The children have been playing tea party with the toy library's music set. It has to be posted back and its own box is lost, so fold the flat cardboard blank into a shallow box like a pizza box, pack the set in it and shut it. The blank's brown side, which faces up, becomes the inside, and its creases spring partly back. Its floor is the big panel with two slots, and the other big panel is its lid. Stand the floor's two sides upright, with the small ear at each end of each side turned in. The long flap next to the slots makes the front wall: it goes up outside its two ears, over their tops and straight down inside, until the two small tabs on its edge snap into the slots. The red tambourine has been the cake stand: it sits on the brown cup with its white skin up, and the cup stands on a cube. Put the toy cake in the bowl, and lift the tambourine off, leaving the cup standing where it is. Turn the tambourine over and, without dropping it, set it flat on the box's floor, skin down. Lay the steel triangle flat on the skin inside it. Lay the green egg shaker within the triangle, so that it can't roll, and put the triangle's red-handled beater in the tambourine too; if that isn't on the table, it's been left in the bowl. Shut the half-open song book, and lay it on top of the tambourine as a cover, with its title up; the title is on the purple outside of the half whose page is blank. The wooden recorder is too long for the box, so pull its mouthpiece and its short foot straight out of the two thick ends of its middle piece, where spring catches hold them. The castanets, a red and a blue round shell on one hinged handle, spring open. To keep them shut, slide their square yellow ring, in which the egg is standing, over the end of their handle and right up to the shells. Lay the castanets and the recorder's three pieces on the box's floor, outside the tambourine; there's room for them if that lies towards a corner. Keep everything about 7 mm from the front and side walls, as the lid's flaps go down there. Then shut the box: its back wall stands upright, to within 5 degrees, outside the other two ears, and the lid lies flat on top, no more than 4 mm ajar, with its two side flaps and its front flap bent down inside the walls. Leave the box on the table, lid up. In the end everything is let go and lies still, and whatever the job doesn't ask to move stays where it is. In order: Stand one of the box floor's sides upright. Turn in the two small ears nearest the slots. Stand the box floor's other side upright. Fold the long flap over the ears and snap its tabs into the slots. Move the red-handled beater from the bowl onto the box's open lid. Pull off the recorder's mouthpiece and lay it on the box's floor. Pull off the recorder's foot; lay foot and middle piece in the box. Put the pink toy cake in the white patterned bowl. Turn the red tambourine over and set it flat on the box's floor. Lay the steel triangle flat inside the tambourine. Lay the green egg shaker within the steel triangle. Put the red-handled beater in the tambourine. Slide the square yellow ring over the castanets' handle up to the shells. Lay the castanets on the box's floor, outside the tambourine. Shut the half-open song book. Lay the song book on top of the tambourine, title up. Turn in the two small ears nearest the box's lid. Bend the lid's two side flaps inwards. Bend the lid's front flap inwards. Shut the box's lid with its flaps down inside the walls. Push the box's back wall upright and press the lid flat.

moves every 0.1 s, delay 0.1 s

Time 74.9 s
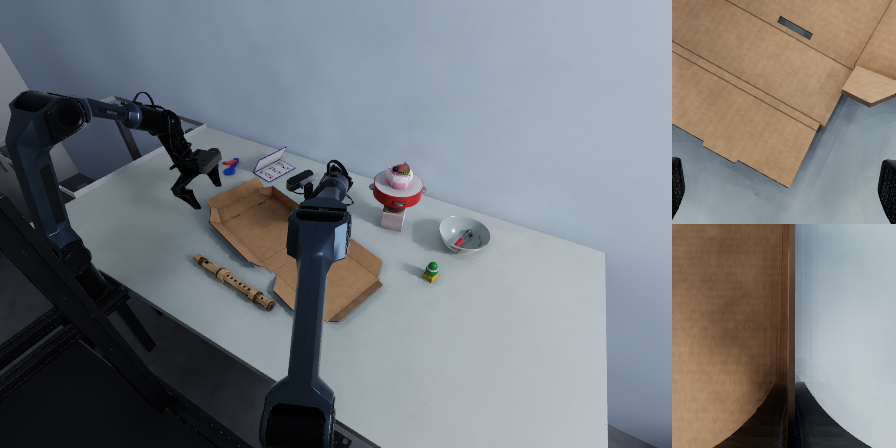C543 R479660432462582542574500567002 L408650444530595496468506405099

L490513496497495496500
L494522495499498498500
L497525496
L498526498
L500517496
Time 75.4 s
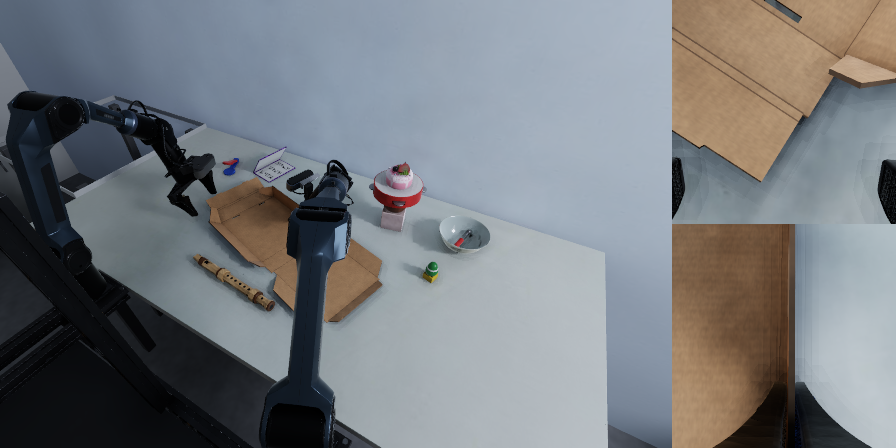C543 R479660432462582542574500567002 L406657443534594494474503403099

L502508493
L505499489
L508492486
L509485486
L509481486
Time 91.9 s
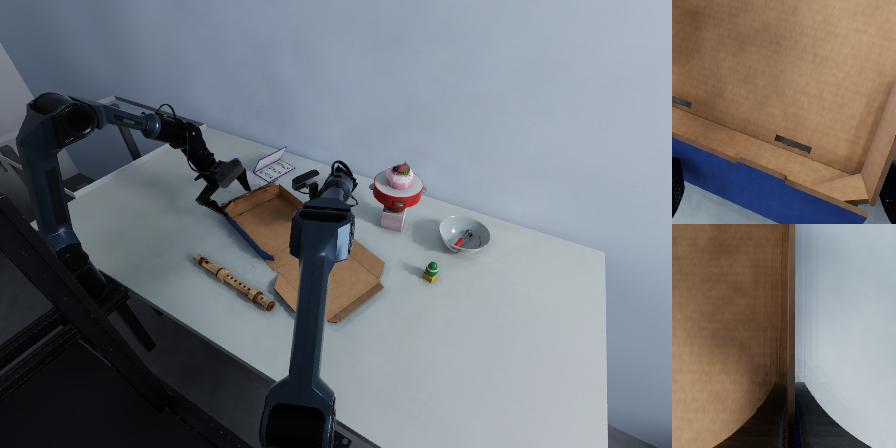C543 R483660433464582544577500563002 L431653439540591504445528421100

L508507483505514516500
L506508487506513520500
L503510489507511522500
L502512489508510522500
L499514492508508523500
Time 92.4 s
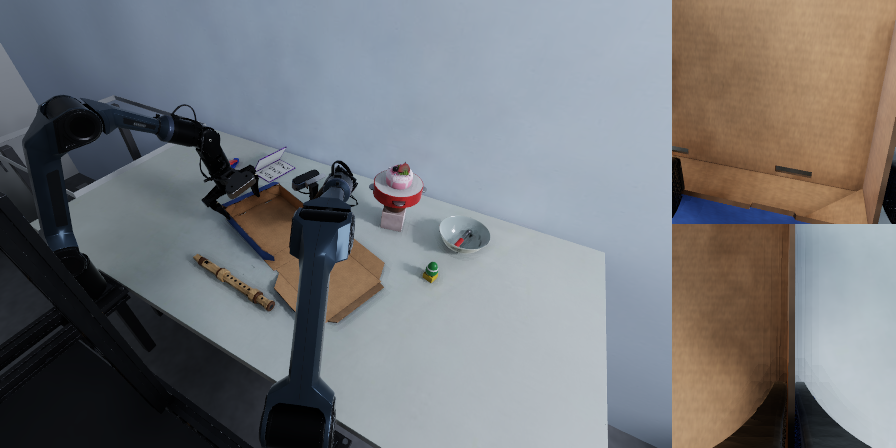C543 R483660433464582544577500563002 L436654435520597510426522436100

L496514496507506524500
L492514501507500525500
L490514504507497525500
L490510504505497518500
L489509505505497514500
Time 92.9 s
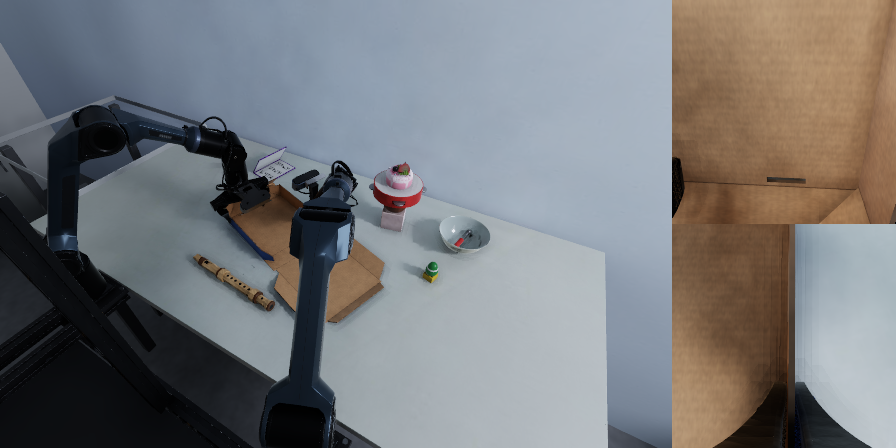C543 R483660433464582544577500563002 L436658434493598519421506439100

L488508506505497513500
L487509507506496514500
L488508506505497512500
L487507505504498510500
L487506505504498509500
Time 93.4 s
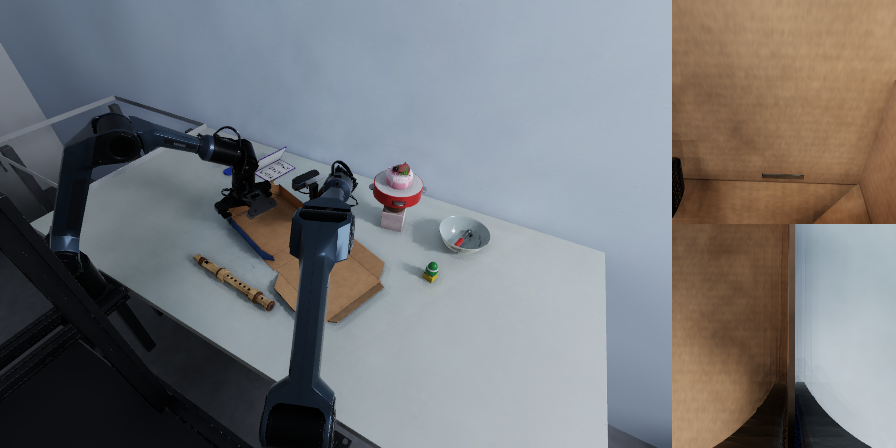C543 R483660433464582544577500563002 L435660436481595526423502436100

L488505504502499507500
L490504503501500506500
L491503503500501505500
L491503503500501505500
L491503502500501505500
L492503502500501505500
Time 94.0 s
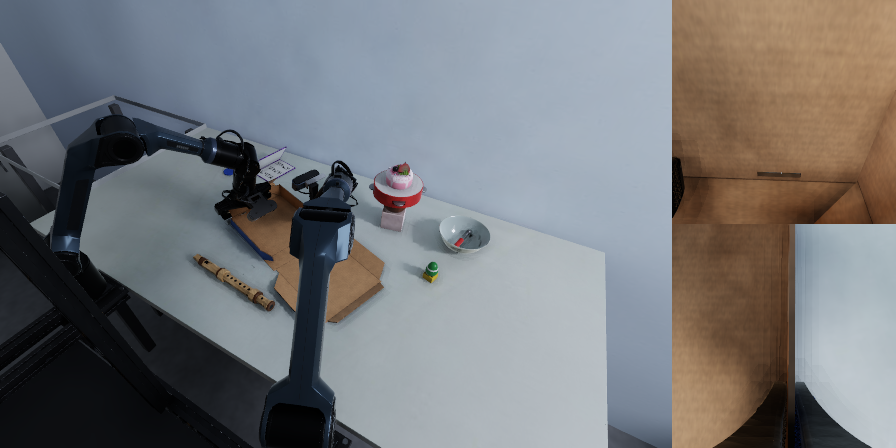C543 R483660433464582544577500563002 L434660436479594527424502435100

L493502502500500504500
L495501501
L497501501
L497500500
hold
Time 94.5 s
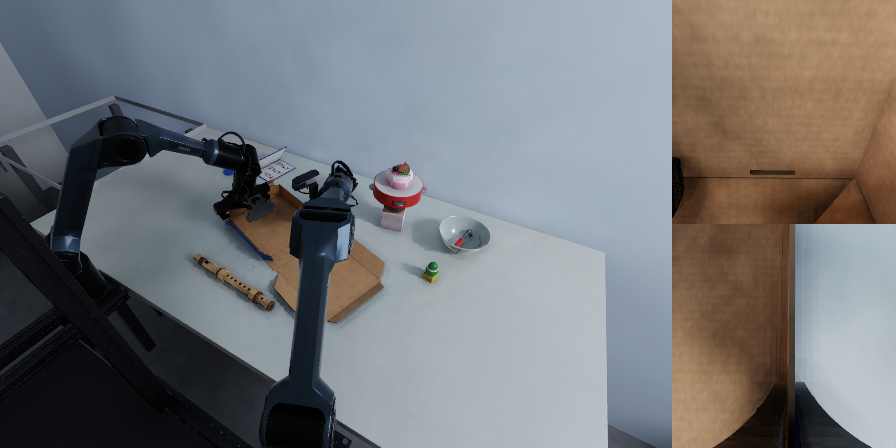C543 R483660433464582544577500564002 L432661437476593528424499435100

hold
L500498500499501497500
L500496500498503494500
L501492500496506488500
L502487499494508483500
L504483498495508478500
L504481498497507476500
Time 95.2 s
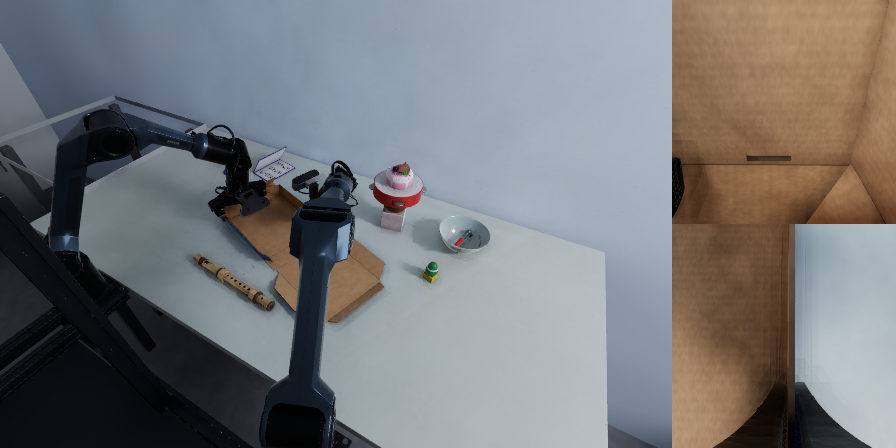C543 R483660433464582544577500564002 L431658437489596524420505441100

L504481498500504474500
L504480499502502474500
L503482500501497474500
L502484501500494474500
L500487503498490476500
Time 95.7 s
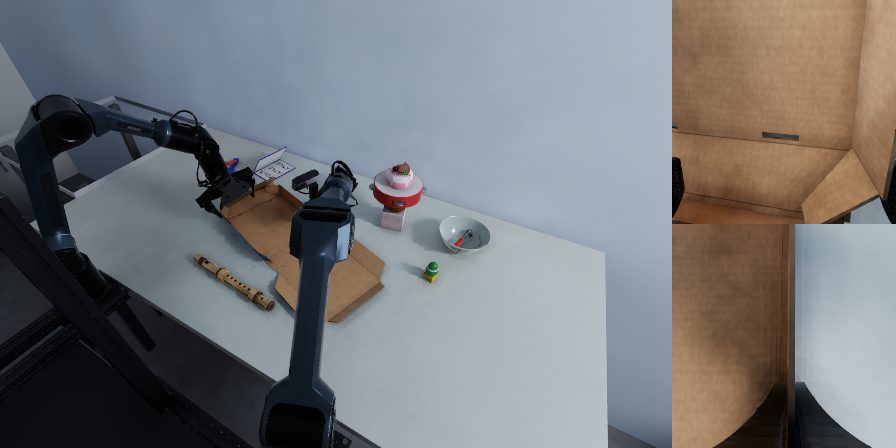C543 R483660433464582544577500564002 L430652436519595523424529441100

L499489505497487477500
L497492507495483481500
L496493509494480483500
L495495510491479485500
L494497510490479487500
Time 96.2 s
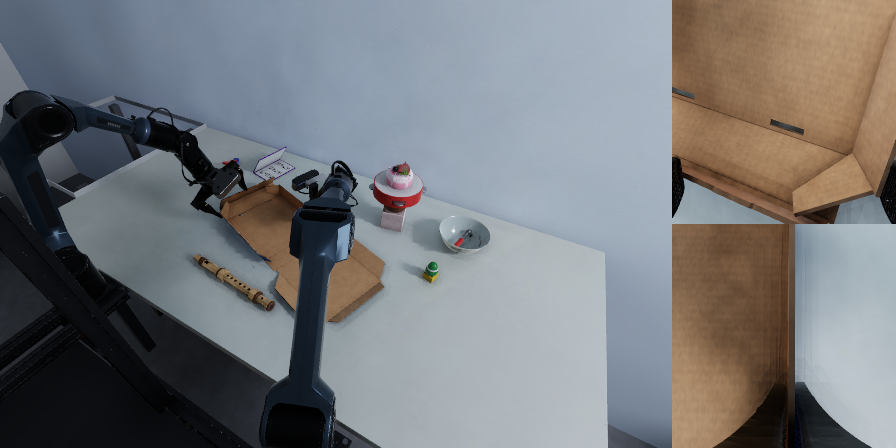C543 R483660433464582544577500564002 L427651438535592520446537425100

L494500511488479489500
L494504511486480491500
L495508510483483495500
L498509509481486498500
L501510507480491502500
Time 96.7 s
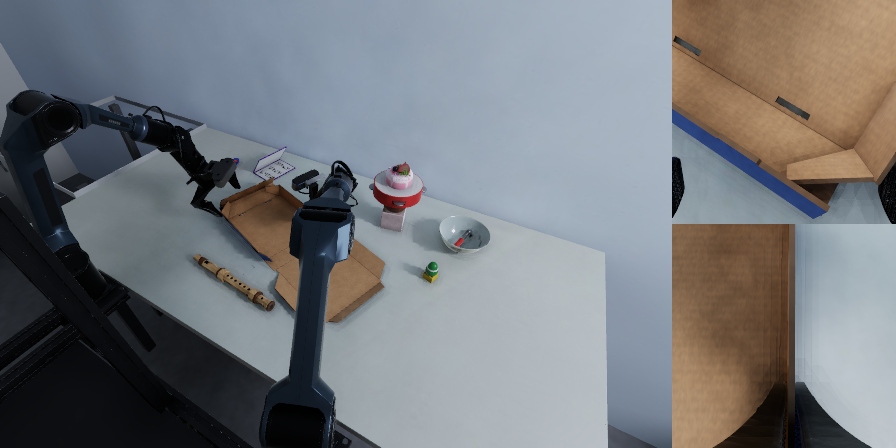C543 R483660433464582544577500564002 L424653442538592510467523409100

L503511505480495505500
L504509502483498506500
L504508501486500506500
L506504499492504504500
L509502497497508502500
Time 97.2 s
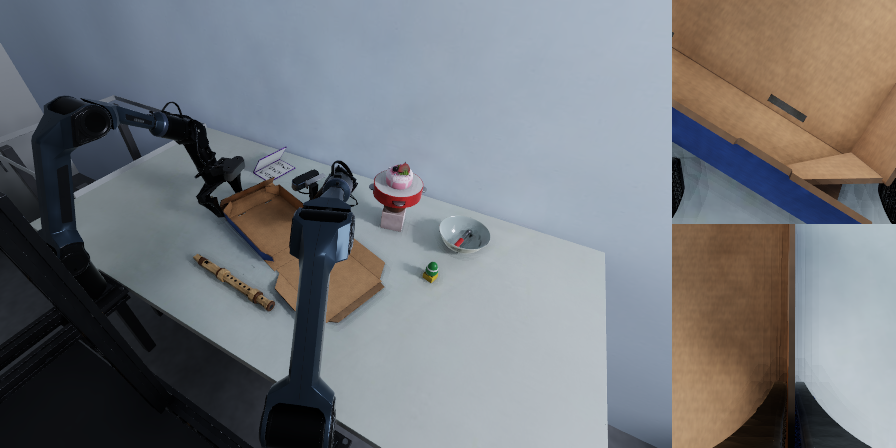C543 R483660433464582544577500564002 L425657442530595490467501406100

L511499497502512500500
L513497496504516499500
L513497496504514498500
L513498495504516498500
L515498493504518497500
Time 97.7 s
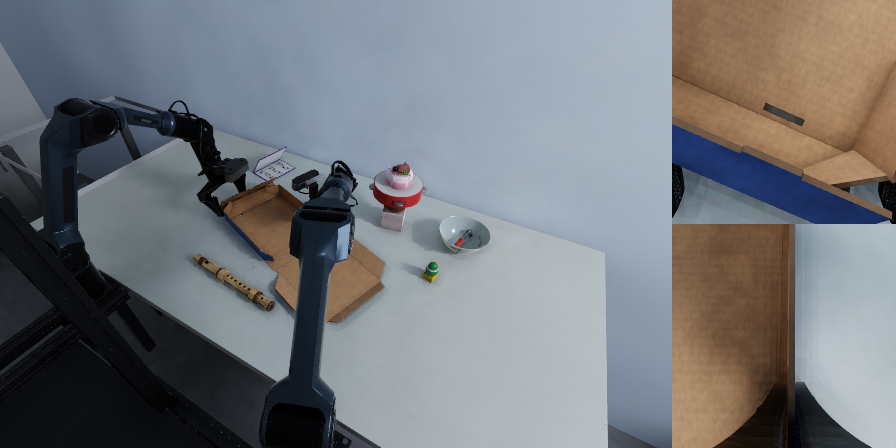C543 R483660433464582544577500564002 L426657442526596488453502412100

L514498493503515497500
L513499492501512498500
L512499492500510499500
L511499493500507499500
L510499493500504498500
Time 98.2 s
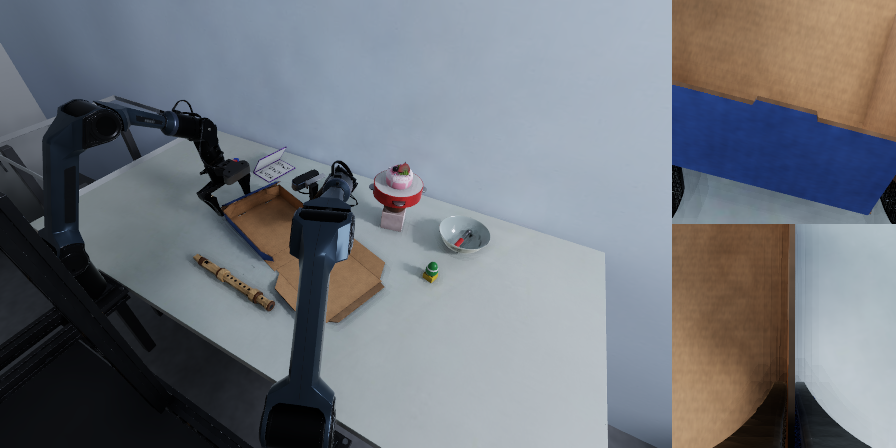C543 R483660433464582544577500564002 L428656442525596487439505421100

L509499494500502498500
L509499494
L509499494
L508499495
L506499496
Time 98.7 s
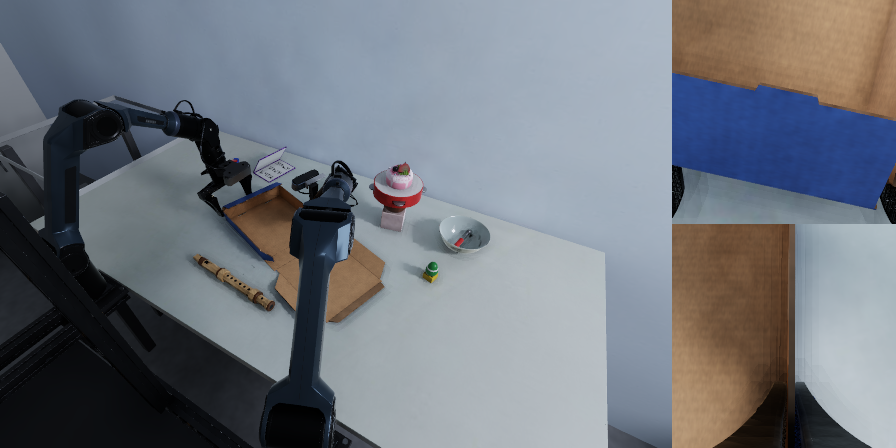C543 R483660433464582544577500564002 L429656441525596486437505423100

L504499498
L503500499
hold
hold
hold
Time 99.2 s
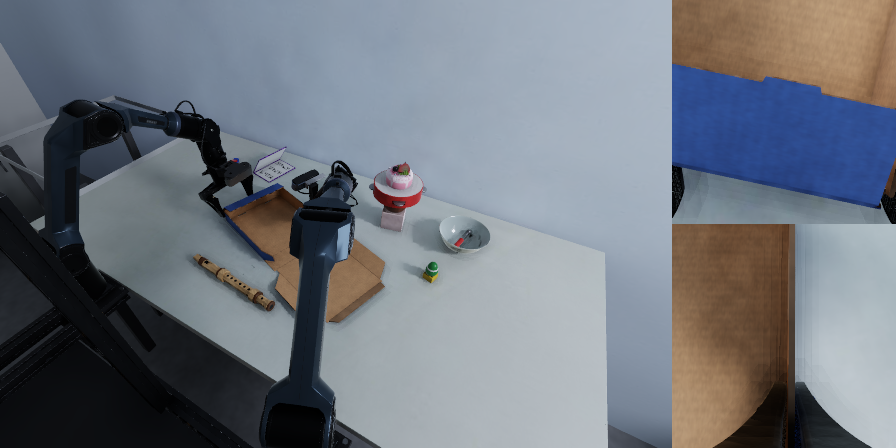C543 R483660433463582544577499564002 L429656440525596486437505423100

hold
hold
hold
L500497500502499498500
L500495501504499495500
L500493500505500494500
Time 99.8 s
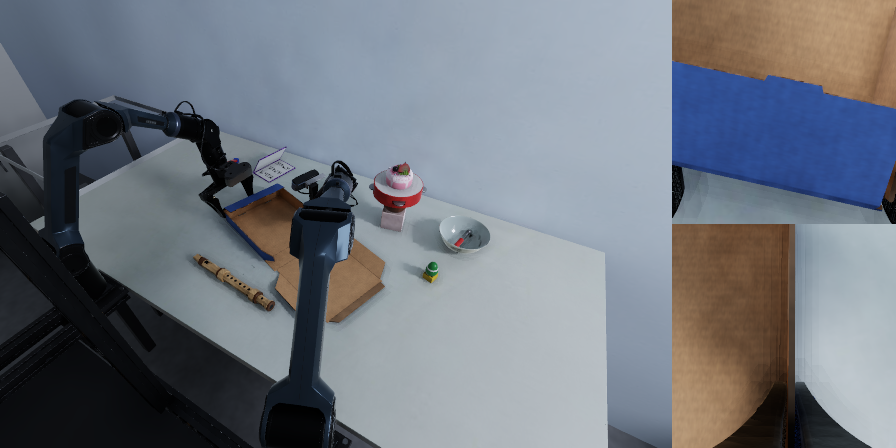C543 R483660433463582544576499565002 L430656440527595487438507422100

L500490500506501493500
L501488500506502494500
L504488499505504495500
L505490498505506499500
L506492496505508501500
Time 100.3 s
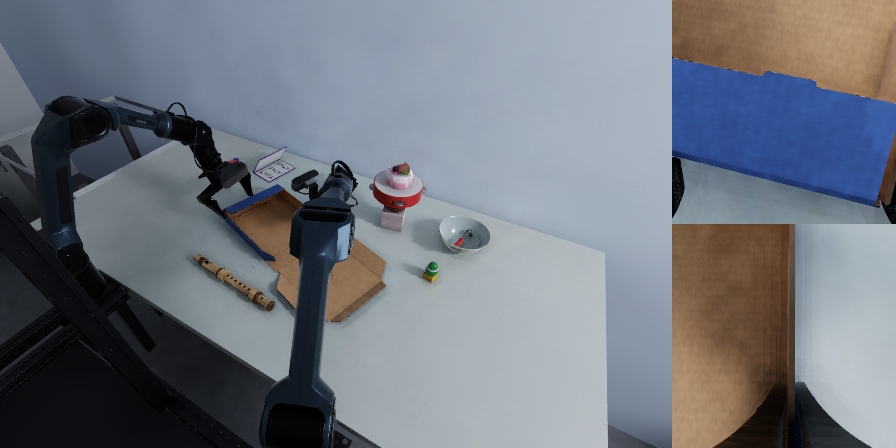C543 R483660433463582544576499565002 L430655439533594492438515423100

L508494495508510505500
L509496494511512508500
R499500502499503501498 L510499493512512510500
R499500502499503501498 L509503493511511511500
R499500502499503501498 L504505496508506509500
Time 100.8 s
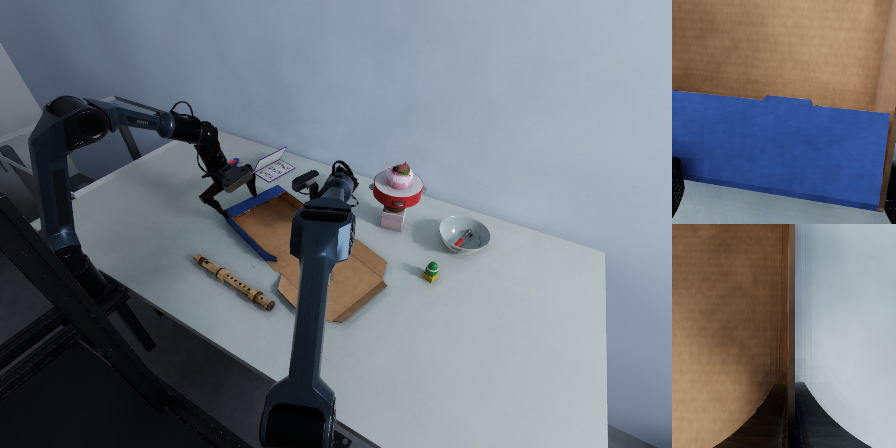C543 R483660433463582544576499566002 L434654436525597499427518434100

R499500502 L499507501507504510500
R498500502 L496508504508503511500
R498500502 L496507505508502511500
R498500502 L495507506507502512500
R499500502 L495507507507502513500
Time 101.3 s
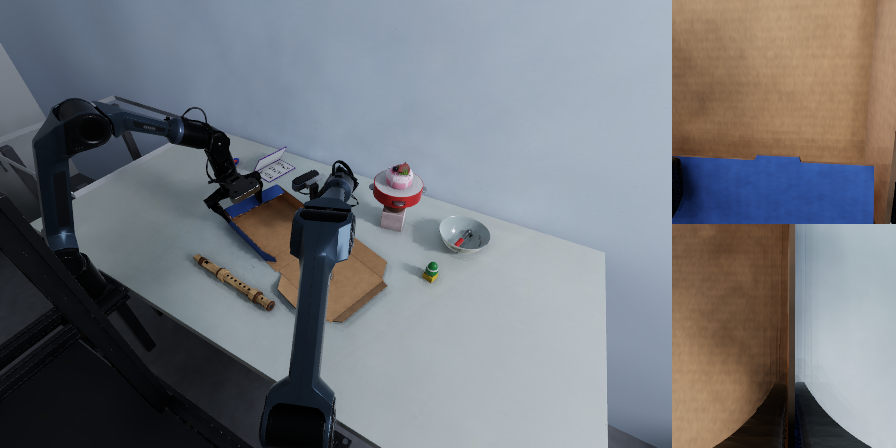C543 R483660433463582544576499566002 L436655433514599506422515439100

R498500502 L494505508506502510500
R498500502 L493504509504501506500
R499500502 L493502510503500504500
R499500502 L493502510502499503500
R498500502 L492502510502499503500
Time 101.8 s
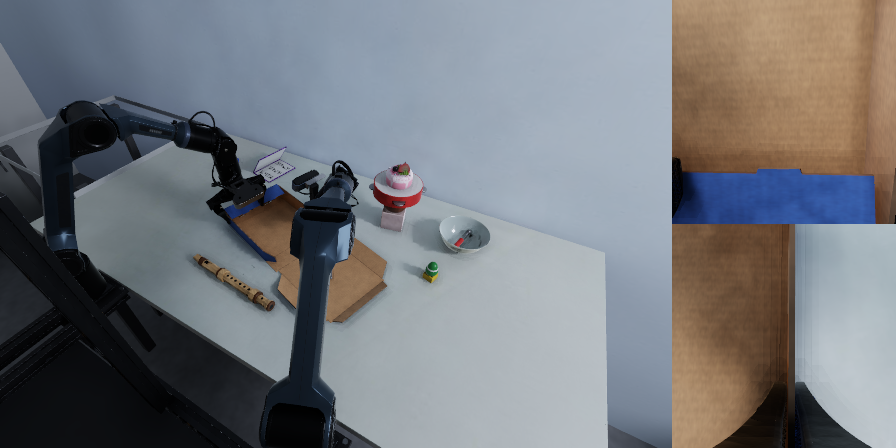C543 R483660433463582544576499566002 L436656432509599509420513442100

R498500502 L493502510502499503500
R499500502 L494501509502499503500
L495501507
L497500505
L498500503
